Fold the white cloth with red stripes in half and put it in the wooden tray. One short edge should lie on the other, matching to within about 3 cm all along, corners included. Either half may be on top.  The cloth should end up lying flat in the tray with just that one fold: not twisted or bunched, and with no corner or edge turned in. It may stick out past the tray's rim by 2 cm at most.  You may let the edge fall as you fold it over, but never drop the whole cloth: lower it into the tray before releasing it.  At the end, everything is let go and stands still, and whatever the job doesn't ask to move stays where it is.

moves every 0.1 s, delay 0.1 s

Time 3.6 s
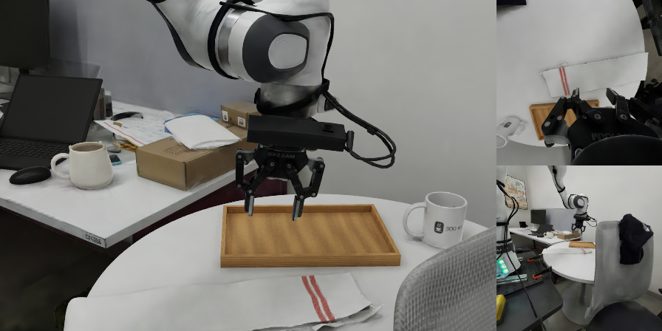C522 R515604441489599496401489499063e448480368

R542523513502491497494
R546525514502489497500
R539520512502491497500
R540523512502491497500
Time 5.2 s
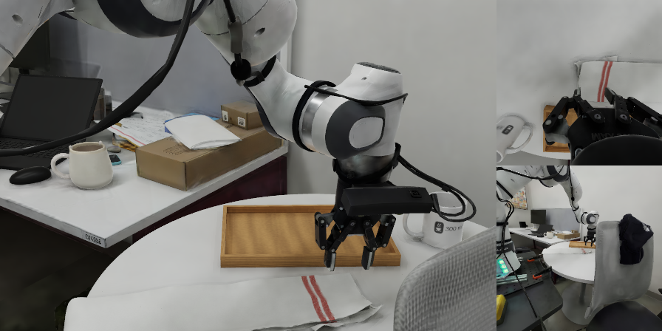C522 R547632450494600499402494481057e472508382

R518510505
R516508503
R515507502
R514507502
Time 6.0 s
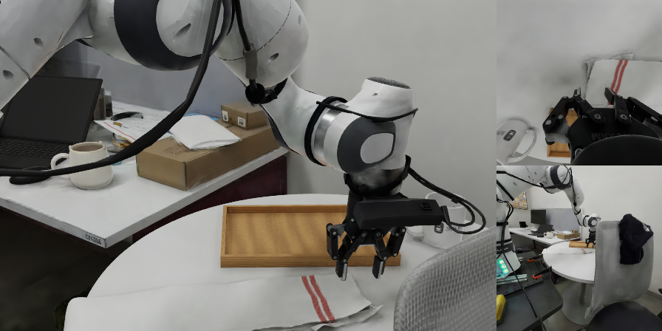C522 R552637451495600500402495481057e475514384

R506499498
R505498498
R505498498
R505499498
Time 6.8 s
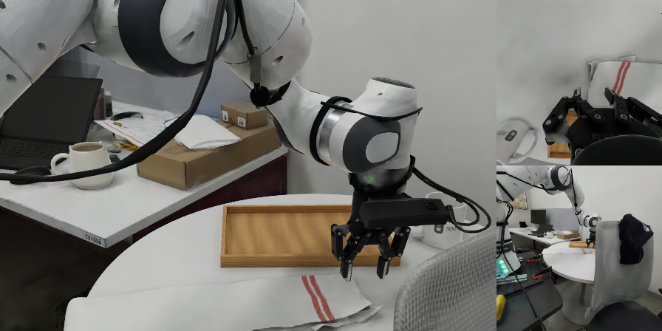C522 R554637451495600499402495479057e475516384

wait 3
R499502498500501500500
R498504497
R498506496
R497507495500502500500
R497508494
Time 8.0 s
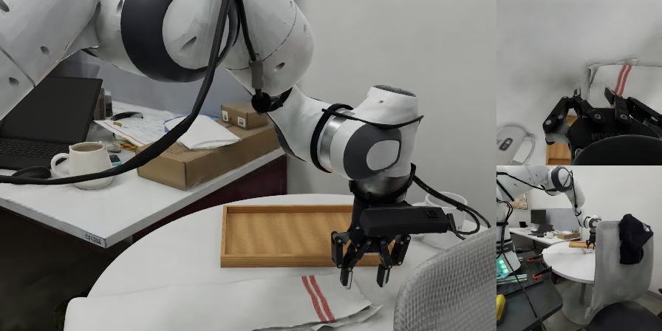C522 R553640449494600497402493480057e476517384

R497509498501504499500
R498510499502504498500
R499509499502504498500
R499510499502504498500
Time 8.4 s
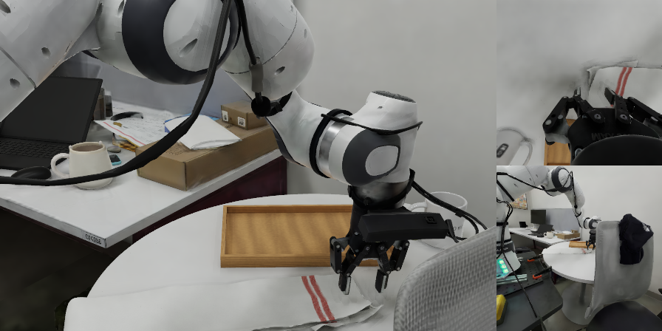C522 R552642448493600497402493480057e476518384

R499510500502504499500
R499509500502504499500
R499510501502504498500
R500510502502504498500
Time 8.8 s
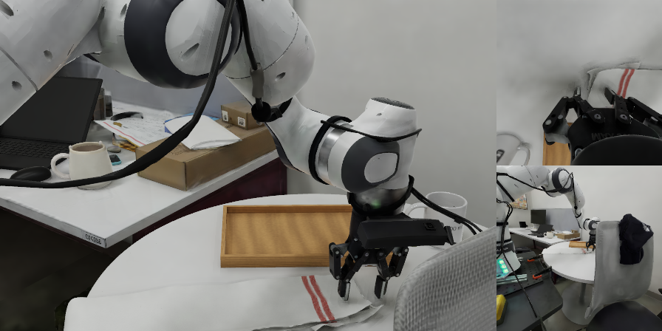C522 R552645447493600496402493480057e477519384

R500510502502504498500
R500510502502504498500
R500512502502504498500
R500514502502504498500
R500500500500500500500
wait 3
R499501500500500500460
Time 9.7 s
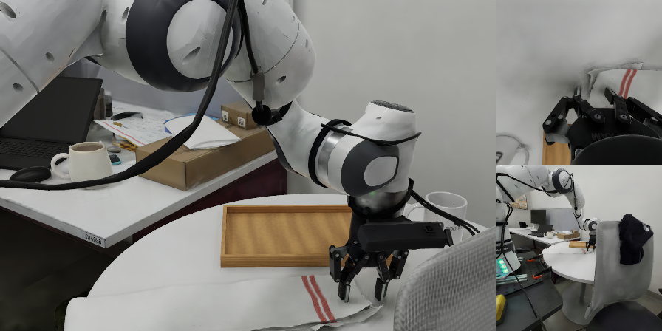C522 R552645447493600496402493480057e477519384

R499501500500500500460
R499501500500500500460
R499503499500500500460
R498505499500500500464
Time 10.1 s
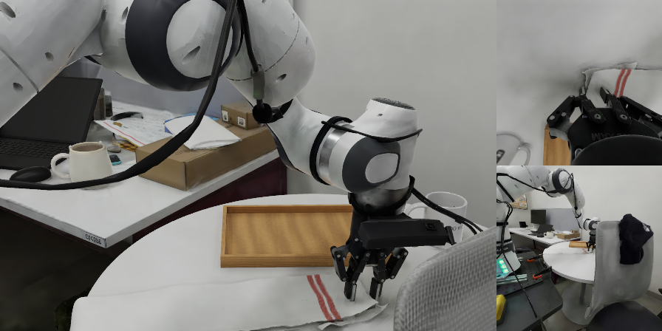C522 R553644448494600496402493480027e477519384

R496507498500500500473
R495507498500500501482
R495507498500501501491
R495507498500501501491
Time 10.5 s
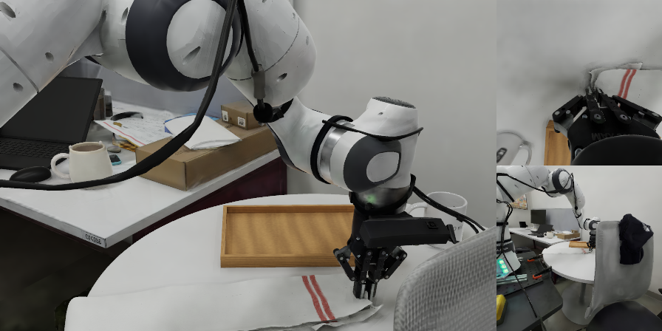C522 R553644448494600496402493480009e476518384

R495507498500501501491
R495506498
R495506498
R495506498
R495506498
R495506498
R495506498
R495506498
R495506498
R495506498
R495506498
R495506498
R495506498
R489488497501502498491
R482470496501504495491
R473451495502504492491
R467433494502505488491
R463419491502505486491
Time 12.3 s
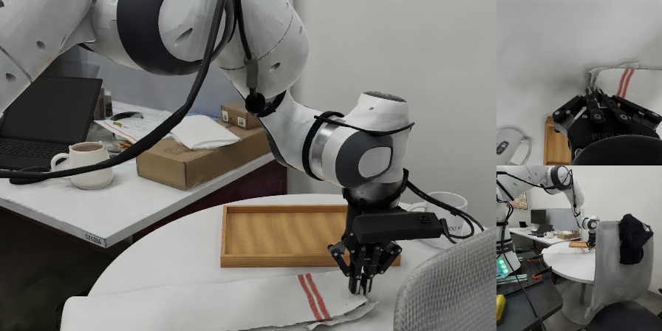C522 R550638449499600498402498480009e472511383

R469435489502504489491
R466434486502504488491
R466434484503504486491
R464428484503504484491
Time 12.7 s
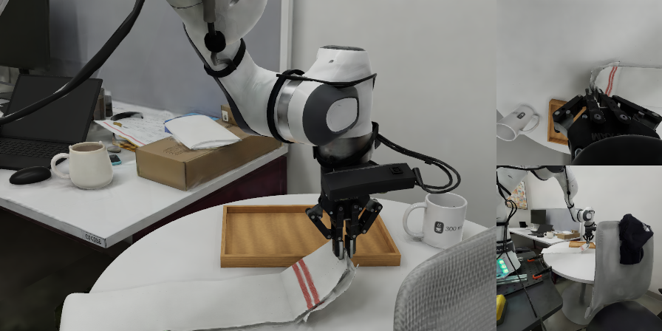C522 R543620448511599498402510481009e461495379

R459421485504504484491
R467438487504503488491
R466438487505503488491
R467436486505503487491
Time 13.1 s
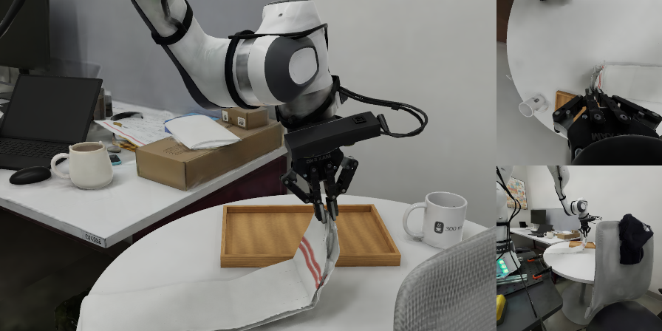C522 R534602447524597498404523481009e448482372

R465430487505503485491
R461423488506503484491
R458420488507503485491
R457420485506503485491
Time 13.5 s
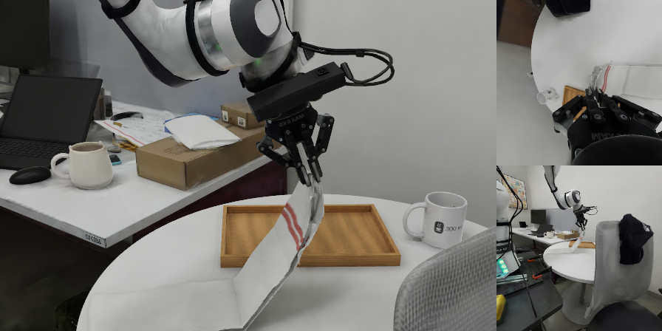C522 R526583447540592500410539482009e436474361

R457420483505504485491
R457421483505504485491
R457422484505503485491
R460426488505503485491
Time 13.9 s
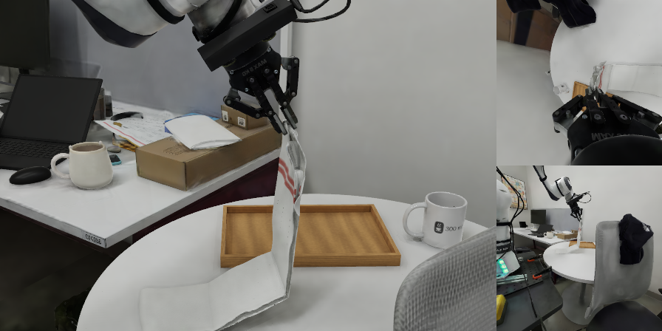C522 R516560445554584501417553484009e425468348

R462430491505503485491
R466439499505503485491
R470446507505503484491
R475456518504503488491
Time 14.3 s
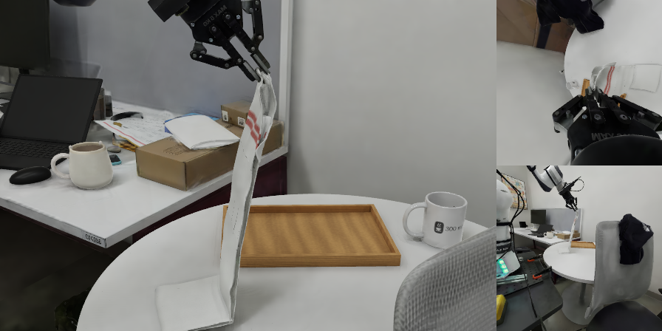C522 R506542446566575503426566485009e418467339

R480462527504504492491
R486470537503505495491
R492476545503505496491
R496485543502505497491
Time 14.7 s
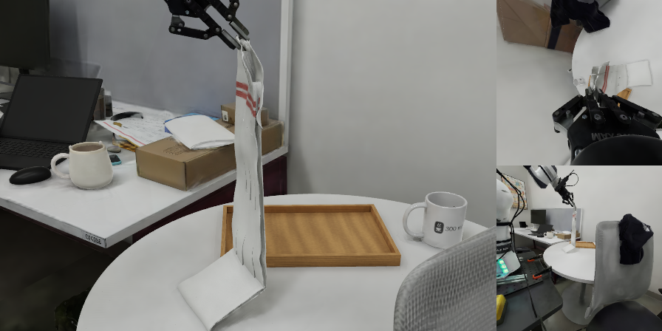C522 R501533454571570503431571487009e417467341

R499492547502505498491
R500494550502505498491
R500494551502505498491
R499494554502505497491
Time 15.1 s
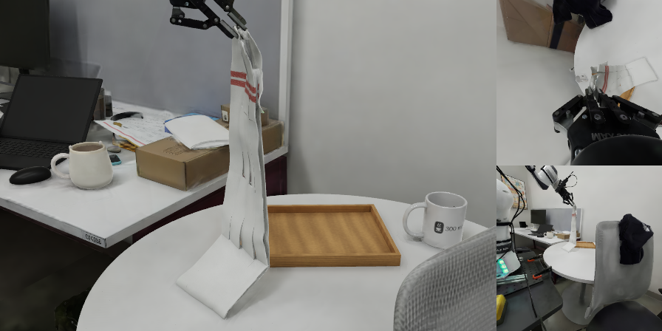C522 R500532467573569501432572488009e421469352

R498494555503505497491
R498493554503504498491
R498493555503504498491
R499493554503505498491
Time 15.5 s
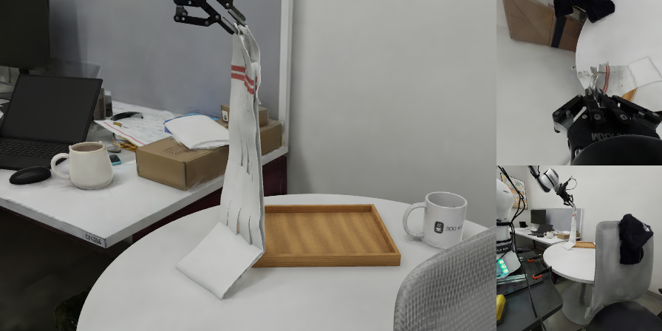C522 R500532481574567499433574490009e426472364

R499493551503505498491
R499493540502504498491
R499493535502504498491
R499492530503504499491
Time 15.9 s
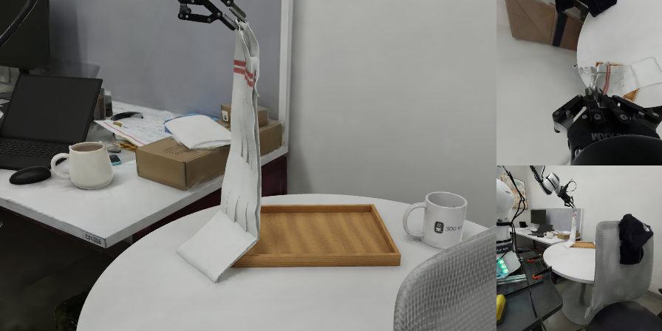C522 R501533492575566498434575491009e429477375

R498491528503503499491
R497492525503503499491
R497492521502503499491
R497493518502503499491
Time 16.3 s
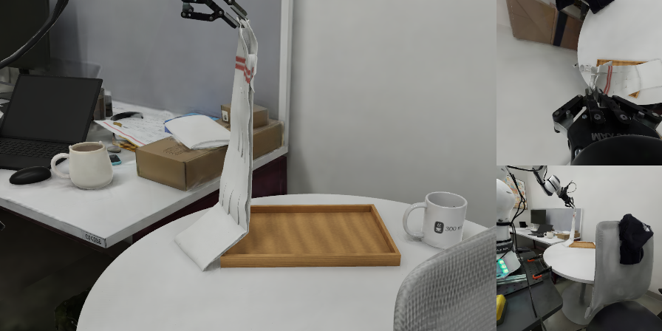C522 R501532499576565497435575492009e430481382

R497492516502502499491
R497492515
R497492515
R497492513
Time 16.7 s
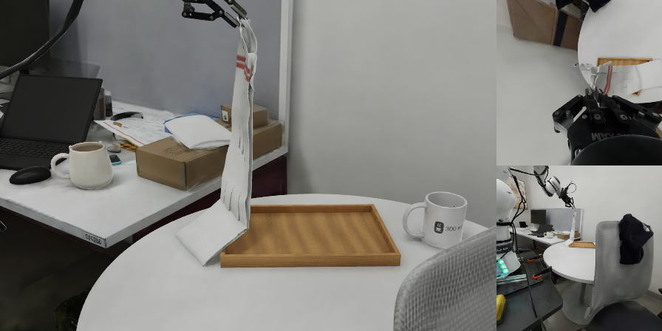C522 R501533502576565497435576493009e431484385

R497492510
R497492507
R497492504
R497492503
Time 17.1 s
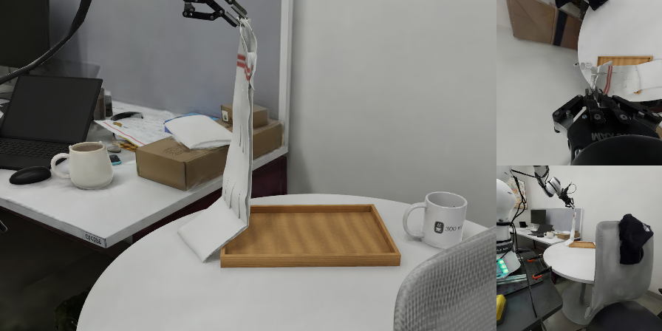C522 R501532504576565497435576494009e431486387

R497493502
R498495502
R499498501
hold
